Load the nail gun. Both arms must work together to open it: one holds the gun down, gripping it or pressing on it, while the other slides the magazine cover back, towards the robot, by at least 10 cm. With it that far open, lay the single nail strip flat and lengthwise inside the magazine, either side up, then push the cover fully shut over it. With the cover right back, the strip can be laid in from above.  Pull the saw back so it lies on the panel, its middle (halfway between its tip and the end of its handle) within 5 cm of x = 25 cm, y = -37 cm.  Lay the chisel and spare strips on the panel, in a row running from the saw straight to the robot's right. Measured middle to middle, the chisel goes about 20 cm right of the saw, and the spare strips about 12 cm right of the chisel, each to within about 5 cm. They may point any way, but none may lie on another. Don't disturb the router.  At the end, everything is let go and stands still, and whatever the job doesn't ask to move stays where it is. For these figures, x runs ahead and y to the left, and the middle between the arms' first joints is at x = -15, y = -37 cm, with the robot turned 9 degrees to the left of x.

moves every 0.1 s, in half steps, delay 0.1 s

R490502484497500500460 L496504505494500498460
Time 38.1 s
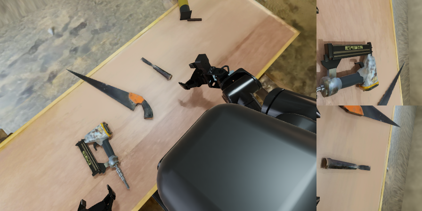C573 R527692348430559540550502586108e608648252 L431694217463560571588498548107e520632137

R481504470493502499460 L493508508488498492460
R460512433483502501460e509494489 L485512524476498485460e423522485
R443516404477502501460e509492484 L477520533465496480480e382544500
R434520384474502499469 L470518546460498478493
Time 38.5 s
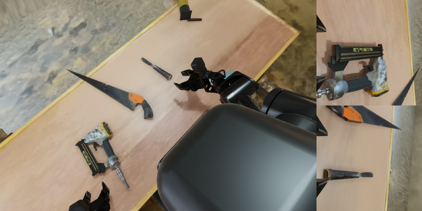C573 R521694339430562537552509585061e608648251 L429699217468574559586496552064e511635138

R427518377472504502482 L469518553459496474500
R424516374470502503494e475502468 L465512555462498477500
R427516377472502502500e478500473 L461506551466498478500
R458510426484500500500 L472506529478498489500
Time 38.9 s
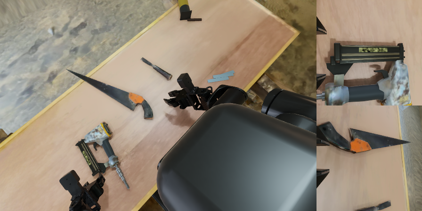C573 R506699313432569524555527579037e603648244 L425705227483592534584496554061e481647151

R455508423483502501500 L476506509478494489500e369460510
R443516402476504500500e485502487 L475502504477494487500e381462520
R424516374470502503500e489504498 L476498500484494491500e409466513
R430520380473502500500 L479496497490496496500e442470499
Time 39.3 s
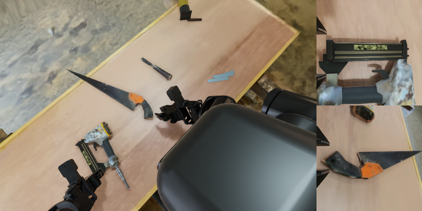C573 R496701297432571517557537573037e599648241 L424706229488596525583496556061e465644153

R426518381472502502500 L487500497
R424516380472502502500
R426516381475502502500 Le480476483
R423516379473504503500 Le474468478
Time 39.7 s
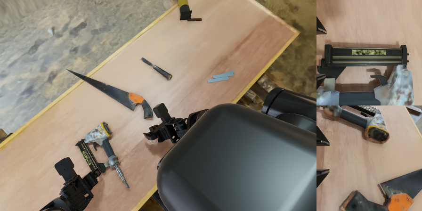C573 R482705272432573505559551563037e596650241 L421706229489597523582496557061e458640153

R426518379472502502500e468518528 L499504492
R426518379473502500500e461520535 L504504495
R430518388476502500500 Le481474486
R435516389476500500500 Le473466482
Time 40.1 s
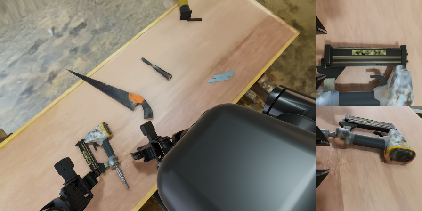C573 R466709245431572491561564547037e588653246 L421705230489597523582496557061e454636150

R450510421483500501500e458516535 L501504493
R467506450492498501500e469512532 L503502497
R486504480 Le490486494
R494502495 Le490486494
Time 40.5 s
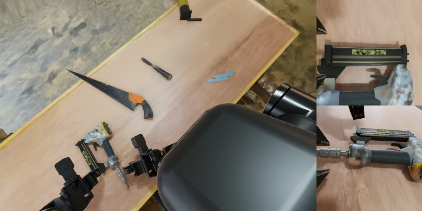C573 R459710233431571485561568541037e582655250 L421706229489597522582497557061e452633149

hold
hold
hold
hold
hold
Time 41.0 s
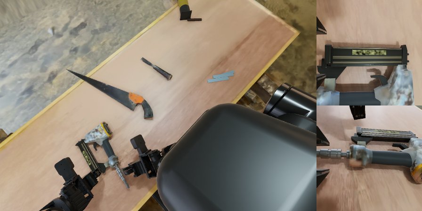C573 R459711233431571484561568541037e581656251 L421706229489597522582497557061e450631148

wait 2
R490508496 L500516500
R478516491 L500530503
R462526485 L502544507
R455534484 L501550508e498508511
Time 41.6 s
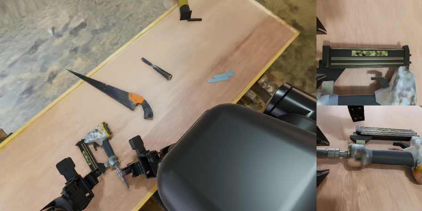C573 R456713232431571485561568540037e578656253 L421710229488597522582497557061e451632149

R461530490 L501542508e496506510
R470524492 L499534504
R483512495500498503470 L499518504500500500460
R493502499502498501470 L503506503501500498460
